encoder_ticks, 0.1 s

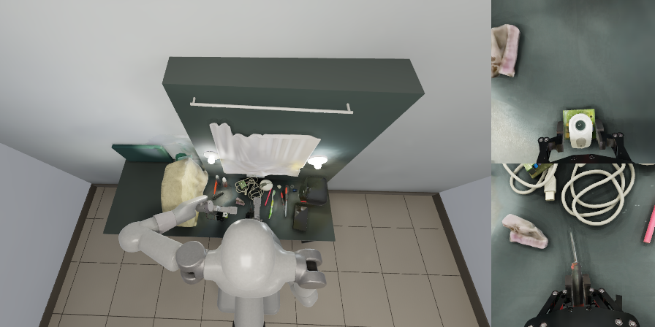R joints -20 6 -41 -118 45 44 -60, 283 -4 33, 53 14 -83, 4 -99 -14, 13. L joints -59 64 100 -114 -22 34 -35, 266 176 18, 1 -31 -95, -100 -1 0, 39. Camera 40 7 1332, 41 3 -91, 4 -100 -1
1824,2116,1578,702,2564,2549,1367,13,1379,2778,3184,749,1803,2439,1654,39

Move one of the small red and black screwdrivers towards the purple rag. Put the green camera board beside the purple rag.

1828,2123,1576,715,2561,2540,1380,0,1379,2778,3184,749,1803,2439,1654,0
